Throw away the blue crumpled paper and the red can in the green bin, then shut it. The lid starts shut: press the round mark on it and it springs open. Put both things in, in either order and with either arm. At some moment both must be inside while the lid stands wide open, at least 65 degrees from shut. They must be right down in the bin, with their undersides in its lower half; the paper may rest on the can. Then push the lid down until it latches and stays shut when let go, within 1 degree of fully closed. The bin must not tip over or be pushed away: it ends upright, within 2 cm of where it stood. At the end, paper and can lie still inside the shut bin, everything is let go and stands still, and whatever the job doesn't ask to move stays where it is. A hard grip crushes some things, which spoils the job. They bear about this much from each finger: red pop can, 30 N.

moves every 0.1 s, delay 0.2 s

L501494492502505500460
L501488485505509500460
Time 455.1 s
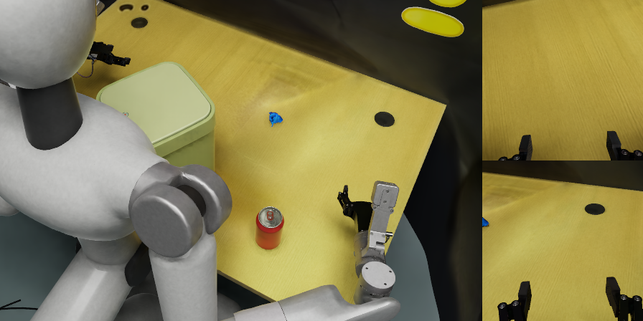C555 R570721389514527595599501485071e486707300 L416722503554561558573500432070e370714393

L499481478507513500460
L500478473508516500460
L499475471508517501470e463488491
L500474469507517501484e459484492
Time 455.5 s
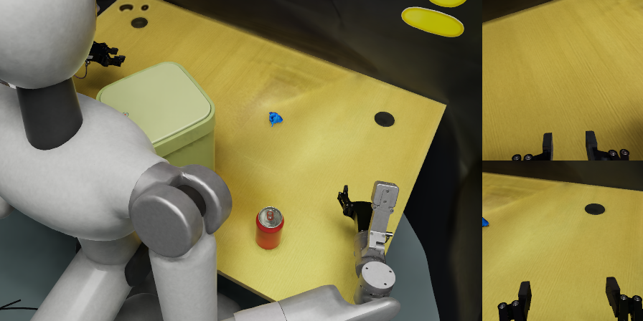C555 R570721389514527595599501485071e486707300 L418715494565555552559506419017e363712390

L500474468507517502500
L502473467507518502500
L504470467506518502500e467481504
L505468468505518502500e464477509
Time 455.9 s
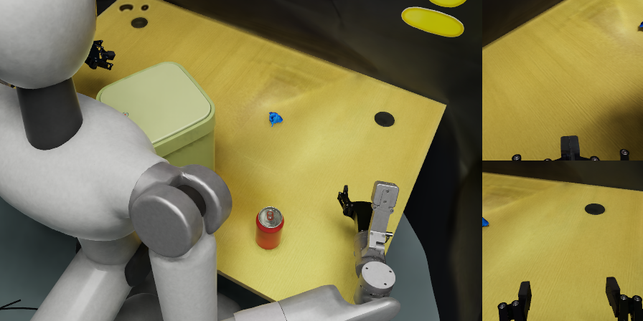C555 R570721389514527595599501485071e486707300 L419704481577551538536515408000e350706389

L506469467503518503500
L509468467501519503500
L513469468500519503500e472471529
L515471468499518503500e470465531
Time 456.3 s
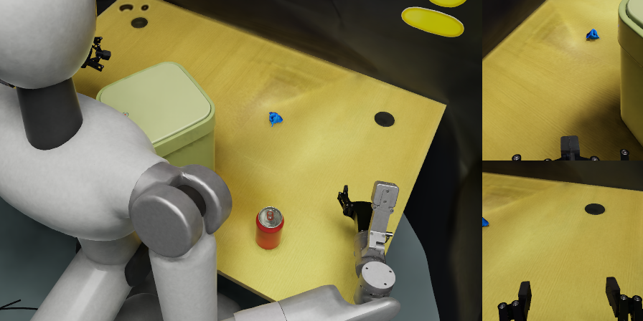C555 R570721389514527595599501485071e486707300 L423691466584552518509518402000e339698394

L515480468498516504500
L515486469497515503500
L509492481498510502500e488478514
L508496480498510502500e487477512
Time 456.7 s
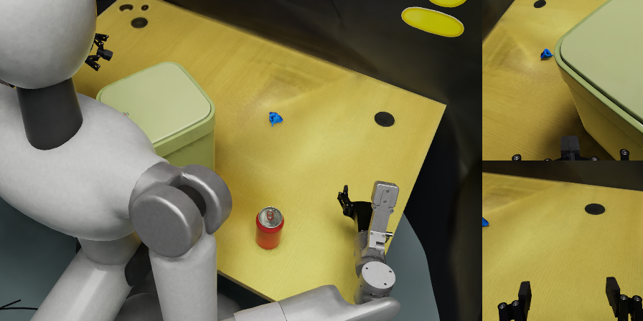C555 R570721389514527595599501485071e486707300 L429681452584555494484515402000e330686405

L511497472496513502500
L508498479497509501500
L506499478497510501500e491479509
L508500468494515500500e489472511
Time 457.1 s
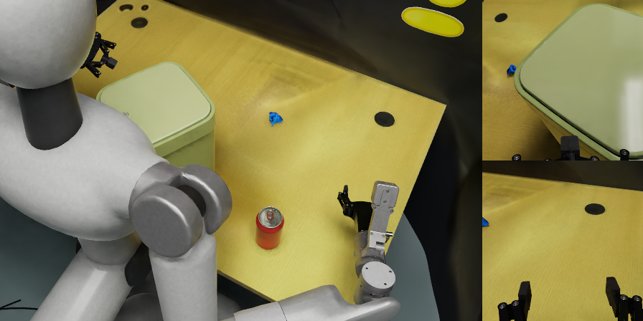C555 R570721389514527595599501485071e486707300 L433679445581556482472511405000e326679410

L505504476496511501500
L503503481496509500500
L502501478496510499500e493481505
L501502479496509499500e491475505
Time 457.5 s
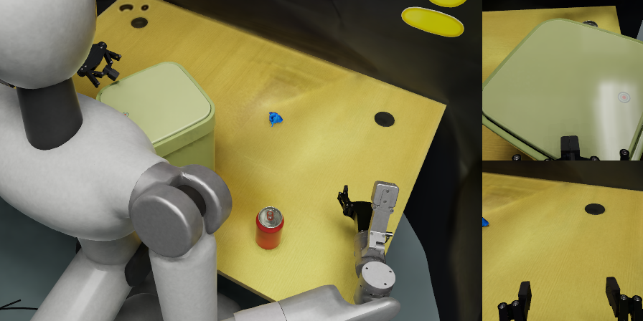C555 R570721389514527595599501485071e486707300 L435679434577553465456505410000e324672413

L500505485497506500500
L500503488497506500500
L500501489498505499500e496483504
L499501491499504499500e495481503
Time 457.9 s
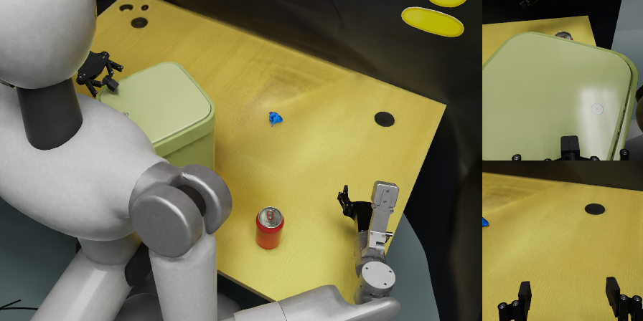C555 R570721389514527595599501485071e486707300 L436680427573550454446501416000e322666415

L498503493499503500500
L499502493499503500500
L500500493498503500500
L500500493498503500500e498485504
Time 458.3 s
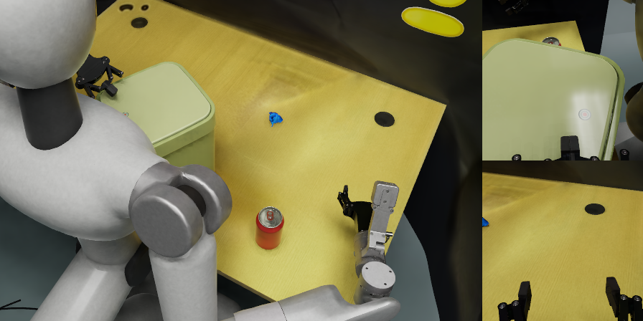C555 R570721389514527595599501485071e486707300 L435680423571548449442500419000e321660416

L499501494499503499500e497484503
L499502497
hold
hold
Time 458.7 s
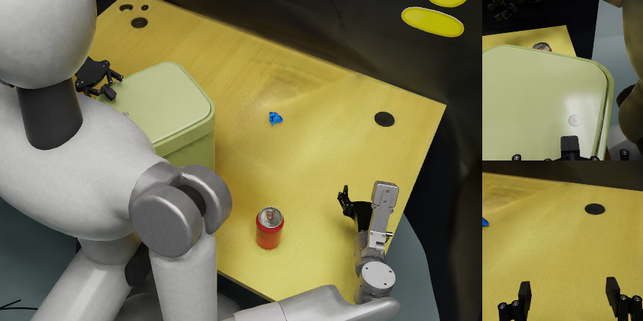C555 R570721389514527595599501485071e486707300 L435680421570547446439500421000e320657417

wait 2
L502501499
L503502497
L503502495
L502502495
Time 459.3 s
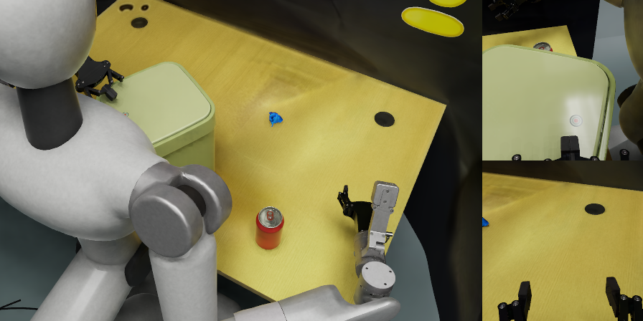C555 R570721389514527595599501485071e486707300 L436681421570547447440500420000e320656417

L502502495e499491502
L503502495e499489503
L503503494
L502502496
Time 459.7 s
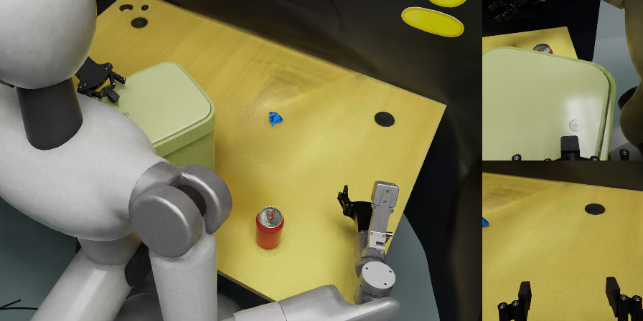C555 R570721389514527595599501485071e486707300 L437681420570547447440500420000e320654418

L502502495
L502502495
L503502494
L502502495
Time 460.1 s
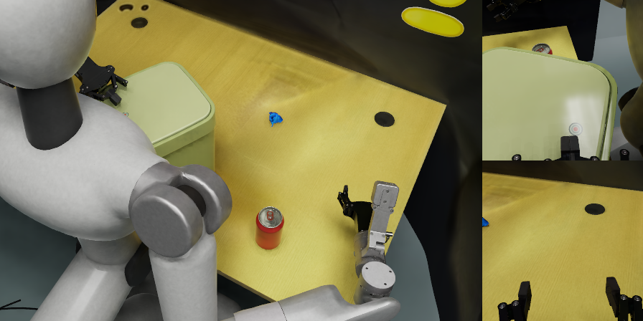C555 R570721389514527595599501485071e486707300 L438682419571547447440500420000e320652419

L502502495
L503503495
L503503494
L502502495
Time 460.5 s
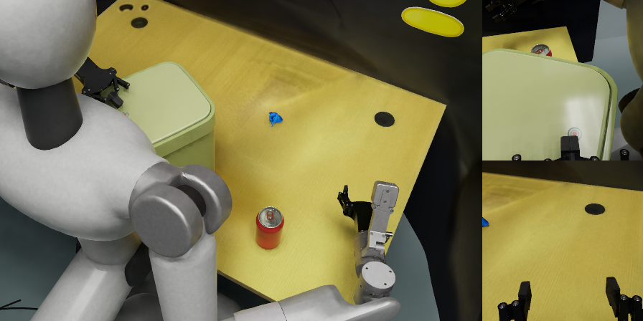C555 R570721389514527595599501485071e486707300 L439683418571547447440500420000e320651419

L502502495
L502502494
L503502494
L502502495e501492503
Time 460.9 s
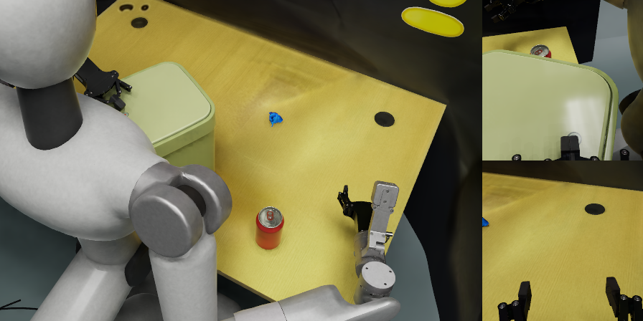C555 R570721389514527595599501485071e486707300 L440683416570547447440500420000e321649420

L502502495
L502502495
L503502494
L502502495
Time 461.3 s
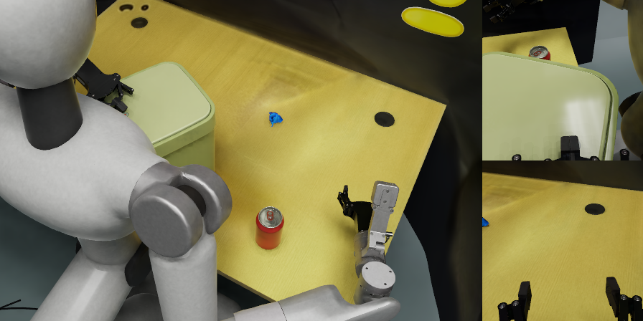C555 R570721389514527595599501485071e486707300 L442684415571547447440500420000e321647421

L500504496
L500505498
L500505498
L499506499
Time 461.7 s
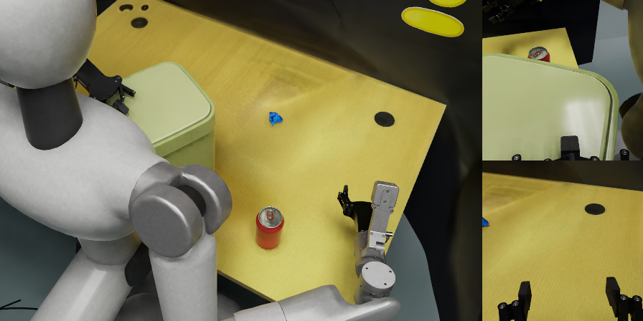C555 R570721389514527595599501485071e486707300 L442685414571546447439500420000e321646422

L499507499
L500500500500500500500
hold
hold
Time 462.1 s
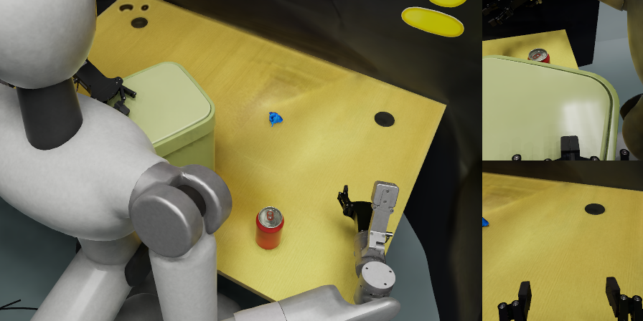C555 R570721389514527595599501485071e486707300 L442685414571546446439501421000e321645422

hold
hold
R495502505496497501500 L499497500498500498500
R490504511491494501500 L497492500496500496500
R484503517487490501500e527485481 L490487508496498497500
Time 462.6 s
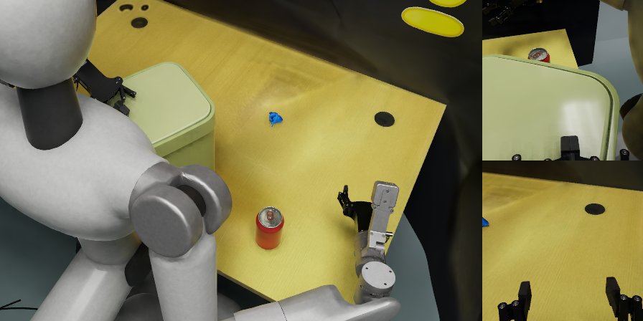C555 R570721389513529595599501486071e488706299 L442684414571545446439501421000e321648420

R481504519485488501500e536480478 L483485516497496498500
R480506518483487501500 L482486526500492500500
R481506518484488501500 L482490530502489503500
R488501512491492500500 L488494520502493503500
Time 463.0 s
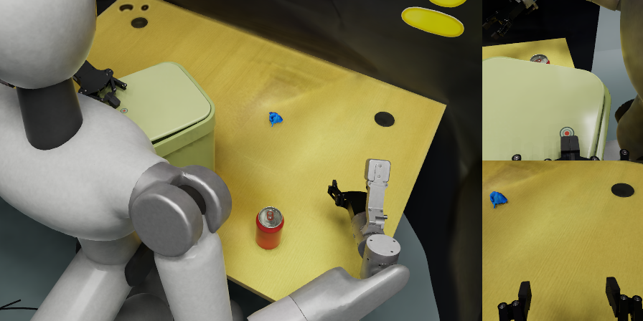C555 R562724397496551586600504502071e499700294 L435679421575543450445498417000e319658413

R489500512491492500500e530482494 L492496523502492502500e498500493
R485504514488491502500e539476496 L491497531502489503500e497497494
R488504510489492500500 L492498526501491503500
R488503511490493499500 L494497527501491501500
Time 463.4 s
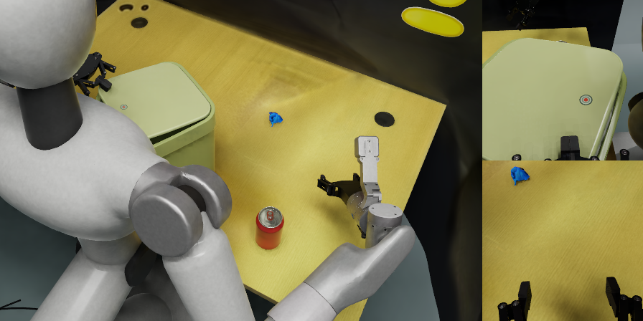C555 R557725401486561578599507512071e510695293 L431678430578547459455499411000e318662409

R484504513488492500500 L493497533501489501500
R486500513490492499500e532479508 L494497529501490501500
R485500513489491498500e535475511 L494495528501492500540
R481503513486490497500 L492495533502491500540e498492501
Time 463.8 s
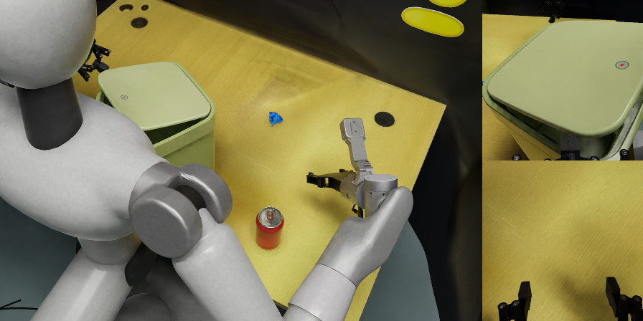C555 R551727406479572566597510521071e523688295 L429677441582549470467499406000e318661408

R487499511491493497500 L494496525502493500540e498491500
R488496512491492496500 L493498518500495500540
R480500512487489495500e532475527 L492498520500496500533
R482495514488487491500e532472531 L494498514500497500521
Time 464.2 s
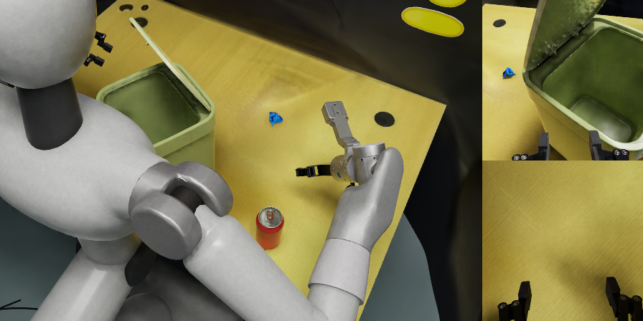C555 R543729409474583550595512530071e535680302 L426675451584550480476500403049e317660408

R487493513490487488500 L498499504500499500508
R486492512492486488500
R486492511494485488500
R487492509496484489500e515480524 Le498492500
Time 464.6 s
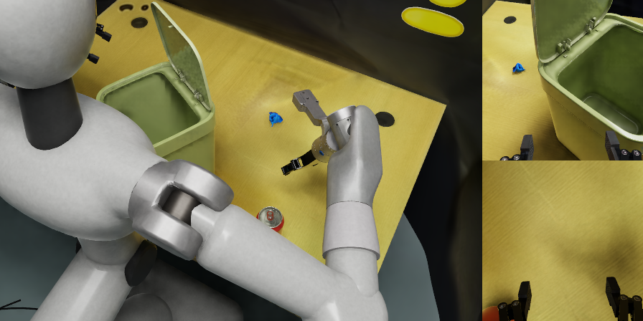C555 R536730412478593530589506546071e544672313 L424675455585550482479500402068e317659408

R487494507497483490500e513479522 Le498491500
R494494504498483489500
R493495503498482491500
R492496500498481493500
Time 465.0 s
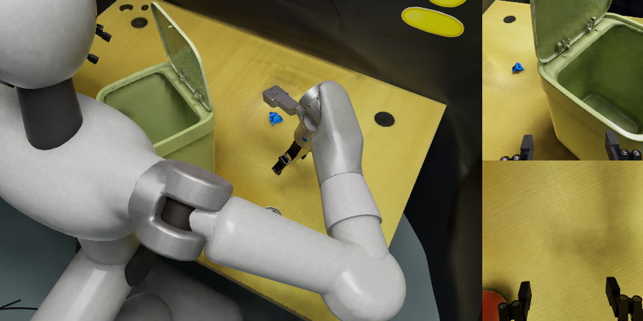C555 R531729414488598518574497567071e549666323 L424675455585550482479500402068e317658408

R493497498499481494500e506485508
R494498494499481497500e505482502
R499497492499481498500
R499497489499481500500
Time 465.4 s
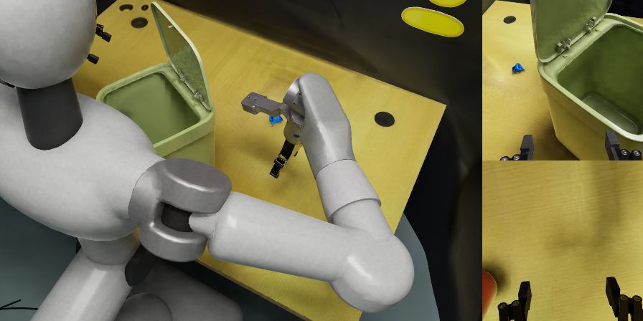C555 R528729412489599514555494584071e551662325 L424675455585550482479500402068e317657408

R497498486499481502500 Le499493500
R496499483499481504500 Le499492500
R497498481499482505500e501484489
R498497479499483506500
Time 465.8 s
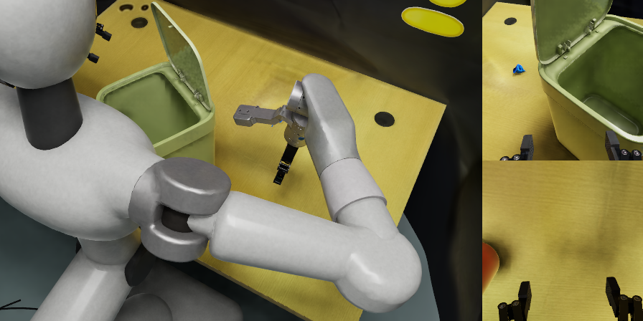C555 R526729407483598509528496596071e551658323 L424675454585550481479500402068e317656408

R501496479500483506500
R501497474499483508500
R501496471499484508500
R503495473499486507500
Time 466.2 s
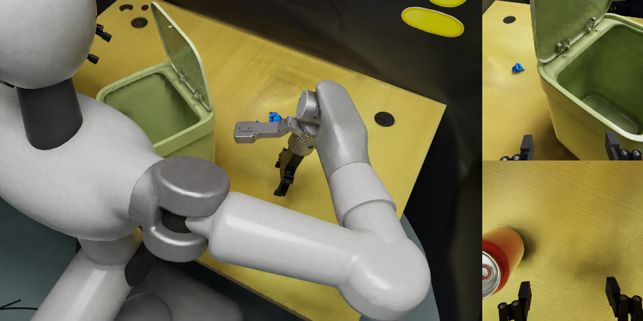C555 R523728395469595500499500600071e551651318 L424675454585550481479500402068e316656408

R503495477499489506500
R504494483500492505500
R504495490500495503500
R503497492500496502500 Le499494500
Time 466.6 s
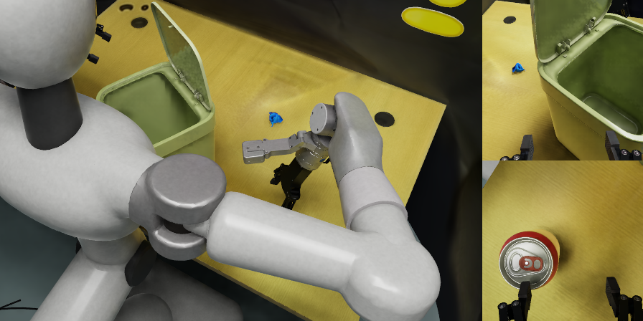C555 R523727386460592493483501599071e551645314 L424675455585550482479500402068e316655408

R502497492500496503500 Le499493500
R502497492500497503500
R503497494
R501498495500498501500
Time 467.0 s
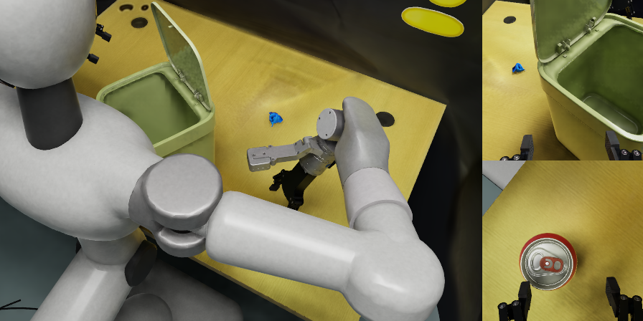C555 R523726382457590490478500598071e551643313 L424675455585550482479500402068e316654408

R500499494500497502500
R501498495
R501498496500498501500
R500498496
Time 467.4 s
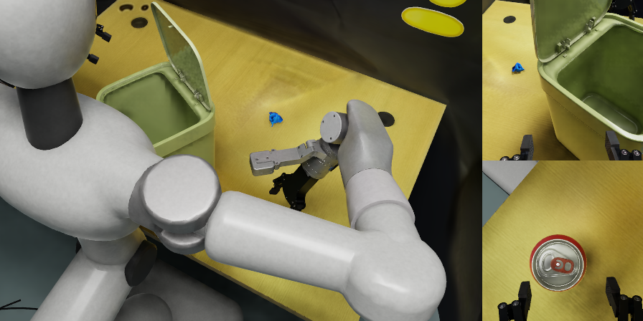C555 R523726380456589489475500597071e551641312 L424675455585550481479500402068e316654408

hold
hold
hold
hold
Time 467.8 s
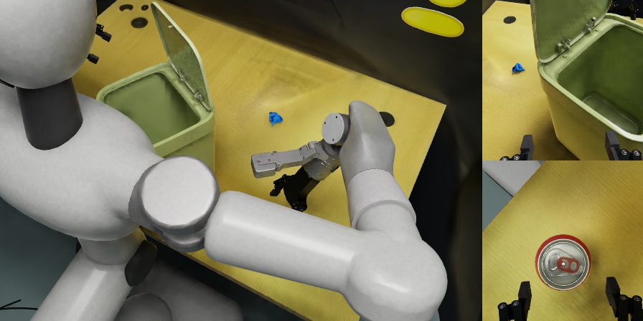C555 R523725379456589488474500597071e550640312 L424675455585550482479500402068e316654408

hold
R496510497
R493519495
R492520493
R493516495
R493512497
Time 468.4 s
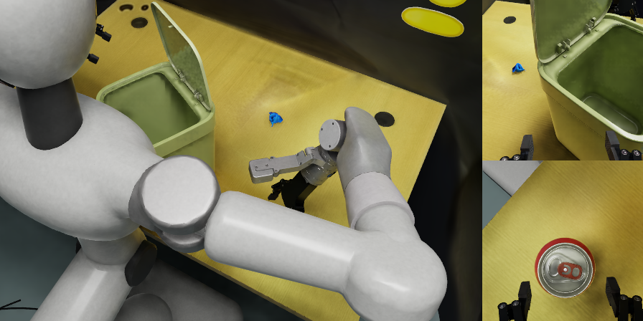C555 R522731378456589489474500597071e551641312 L424675455585550482479500402068e316654408

R494510498
R495509499
R496508499
R496507499
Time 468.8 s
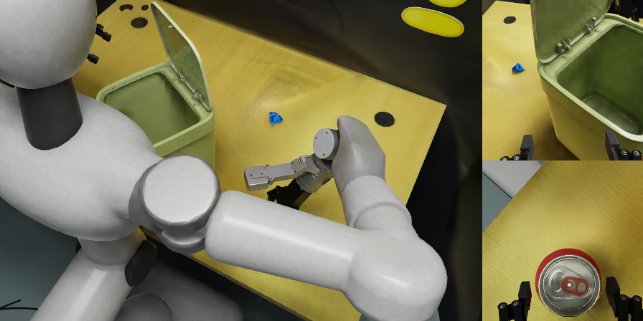C555 R520735377455589488474500597071e551641313 L424675455585550482479500402068e316654408

R496506499
R497506499
R497506499
R498504499500500501494
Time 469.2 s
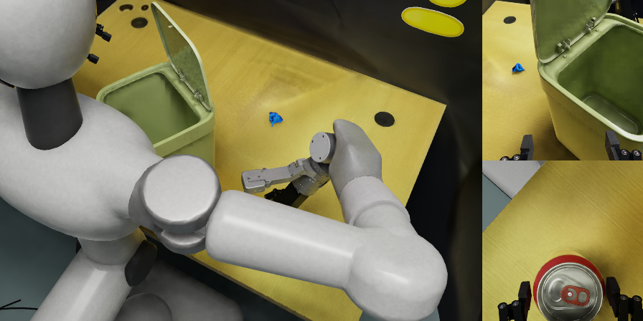C555 R518737377455589488474500597071e551642314 L424675455585550482479500402068e316654408

R499501500500500501494
R501501500500500500487
R501501500500500500487
R501501500500500500487
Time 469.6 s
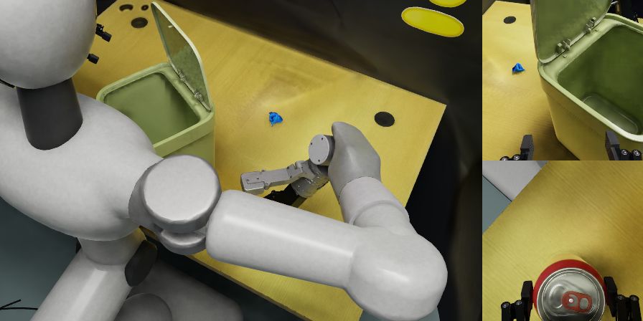C555 R518738377455588488474499596065e551642314 L424675455585550482479500402068e316654408

R501501500500500499494
R501501500500500499494
R501501500500500500494
R501501500500500500504
